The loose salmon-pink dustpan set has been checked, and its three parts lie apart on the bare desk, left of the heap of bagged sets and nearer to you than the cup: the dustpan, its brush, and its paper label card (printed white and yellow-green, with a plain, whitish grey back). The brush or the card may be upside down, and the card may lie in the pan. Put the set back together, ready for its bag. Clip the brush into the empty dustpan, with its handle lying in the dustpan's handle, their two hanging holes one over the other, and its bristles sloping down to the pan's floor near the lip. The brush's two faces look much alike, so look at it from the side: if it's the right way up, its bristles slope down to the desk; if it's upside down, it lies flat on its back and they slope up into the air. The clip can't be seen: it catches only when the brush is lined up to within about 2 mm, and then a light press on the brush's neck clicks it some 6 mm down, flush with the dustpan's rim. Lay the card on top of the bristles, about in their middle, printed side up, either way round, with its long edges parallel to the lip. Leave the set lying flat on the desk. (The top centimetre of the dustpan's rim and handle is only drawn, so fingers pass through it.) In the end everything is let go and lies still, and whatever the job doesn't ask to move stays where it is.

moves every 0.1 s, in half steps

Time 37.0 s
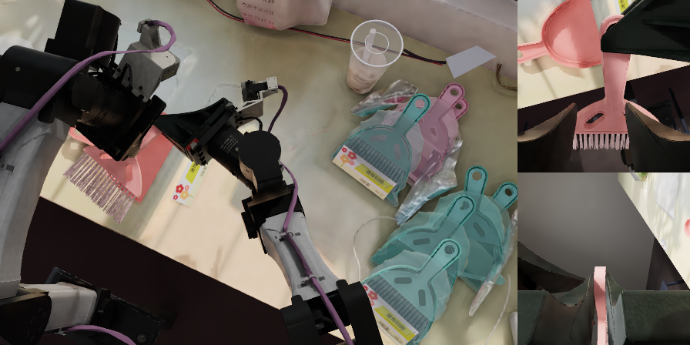C574 R461685328425502566501600498008 L451682317521596519576496435046

R503514497
R500512496
R500512496
R501510497
R500512496
R500512496
R501510497
R500510496
R500510496
R501510497
R501510497
R500510496
R501506497 L504500500
R500502500500500500493 L506504499
L510508498
L513512499498500501500
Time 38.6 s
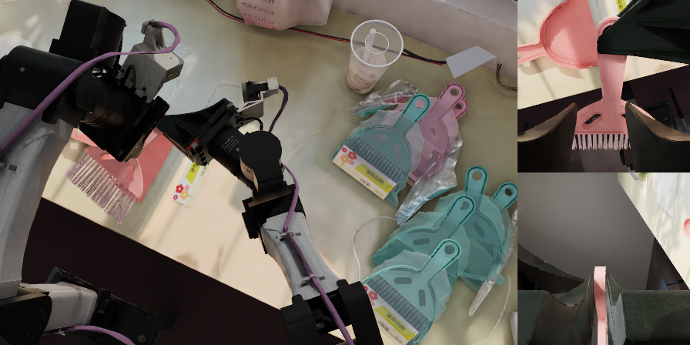C574 R461686328425503566501600497008 L452683316521596518575496434046

L513514499
L513516499496498502500
L506514499
L506514499
L506514499
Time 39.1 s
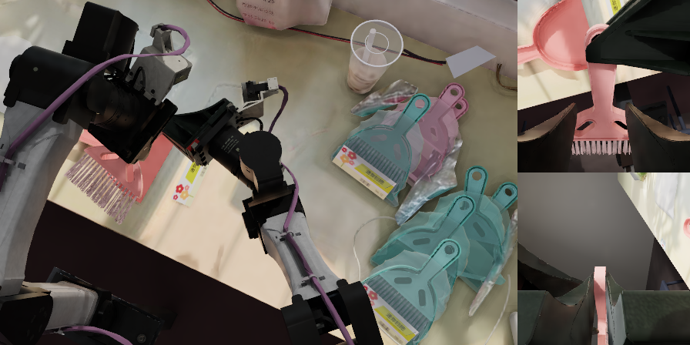C574 R461686328425503566501600498008 L454684316521596517575496434046

L504512500
L502508499
L501506502
L501504502
L501504502
L501504502
L501506502
L501504502
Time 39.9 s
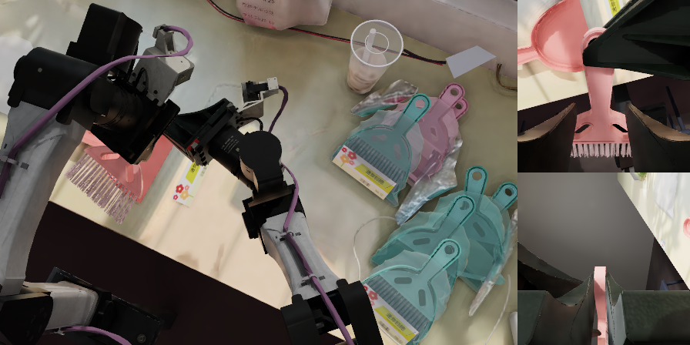C574 R461686328425503566501600498008 L455685316521596517576495435046

L500504500
L500504500
L500504500
L500504500
L500504500
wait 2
